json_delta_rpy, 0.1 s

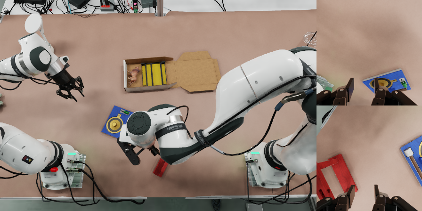R 36 70 181, -3 0 -100, 79 62 -2, 40. L 292 442 131, -40 -31 -86, 63 -77 -1, 40. Camera -91 14 1037, 34 1 -94, 0 -100 -1

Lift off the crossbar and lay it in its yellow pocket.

{"right": {"position": {"x": -9.9, "y": -7.4, "z": 3.0}, "rotation": {"roll": 0.0, "pitch": 0.3, "yaw": 3.1}}}
